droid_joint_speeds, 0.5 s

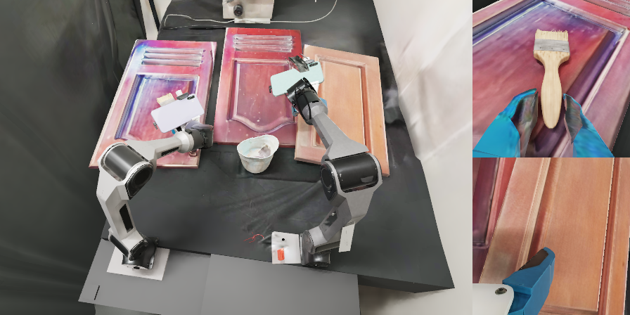R joints 17 95 -75 -35 52 160, 449 -295 127, 51 -37 -78, -2 -91 42, 85. L joints -33 109 -65 71 55 20, 470 187 44, 69 39 -61, 52 -85 4, 23. Camera -160 -35 883, 48 0 -88, -1 -100 -1

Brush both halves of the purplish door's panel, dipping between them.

[0.00, 0.00, 0.00, 0.00, 0.00, 0.00, 0.37, 0.00, 0.00, -0.01, -0.01, 0.00, 0.01, 0.87]
